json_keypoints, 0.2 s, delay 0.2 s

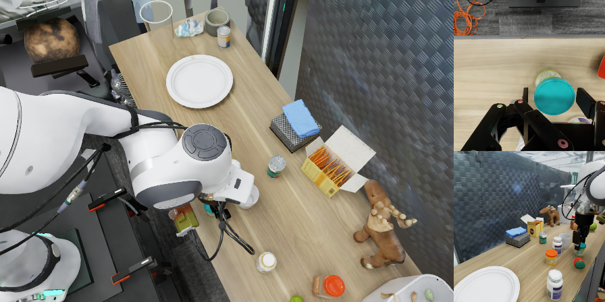R 444 -59 47, 0 -1 -100, -1 100 -1, 67. Camera 376 -274 813, 19 40 -90, 90 -44 0
{"arm": {"points": [444.4, -58.3, 166.9, 444.8, -102.5, 47.2, 444.2, -15.5, 46.6]}}

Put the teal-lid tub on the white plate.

{"arm": {"points": [444.3, -58.3, 167.0, 444.6, -74.6, 47.1, 444.4, -43.6, 46.9]}}
